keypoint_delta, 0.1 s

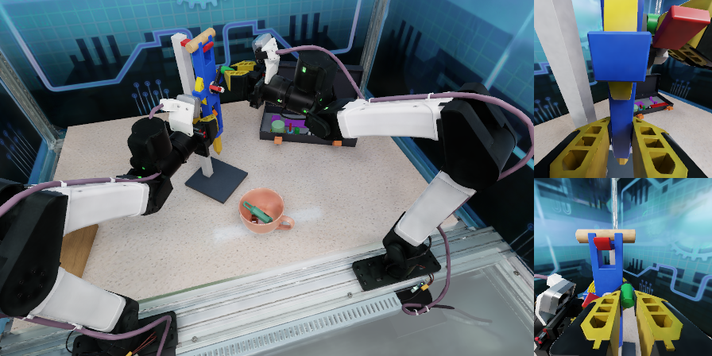R -76 337 597, -90 -13 41, 42 -2 91, 16. L -138 433 569, 41 0 91, 91 1 -41, 22. Camera 694, 0 75 66, 100 0 0

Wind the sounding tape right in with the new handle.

R500526504506521519494523490 L500500500480500509520500491
